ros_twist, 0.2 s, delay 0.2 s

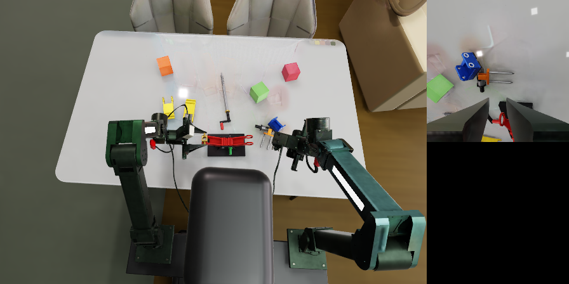R 333 -213 152, 38 17 -91, -91 26 -34, 21. L 368 105 90, 5 -98 -21, 100 5 3, 50. Camera 46 49 949, 34 2 -94, 3 -100 -1

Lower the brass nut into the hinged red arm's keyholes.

right_twist: {linear: {x: 0.000, y: 0.000, z: 0.000}, angular: {x: 0.00, y: 0.00, z: 0.00}}
right_gripper: {position: 0.021}
left_twist: {linear: {x: -0.001, y: 0.007, z: -0.005}, angular: {x: 0.13, y: 0.29, z: -0.16}}
left_gripper: {position: 0.007}
